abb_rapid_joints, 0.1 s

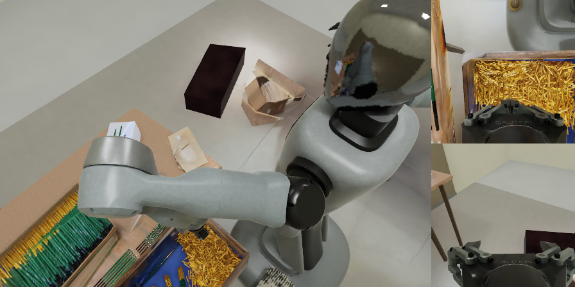R joints -124 38 108 93 43 -21 -73, 304 -559 412, 71 40 -57, 50 -87 1, 101. L joints 107 49 -13 -134 -49 17 -4, 182 328 147, 0 0 -100, -100 0 0, 2. Camera -23 452 1163, 36 -37 -86, -72 -69 0
T_ROB_R: MoveAbsJ [-124.2,37.6,108.0,93.4,42.9,-20.5,-73.3], vmax, fine, tool0;
T_ROB_R: g_MoveTo 101.0;
T_ROB_L: MoveAbsJ [106.9,48.5,-13.3,-133.5,-49.4,17.4,-3.6], vmax, fine, tool0;
T_ROB_L: g_MoveTo 2.2;

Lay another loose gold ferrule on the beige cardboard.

T_ROB_L: MoveAbsJ [94.6,51.7,-11.0,-137.1,-51.3,16.2,4.0], vmax, fine, tool0;
T_ROB_L: g_MoveTo 0.0;
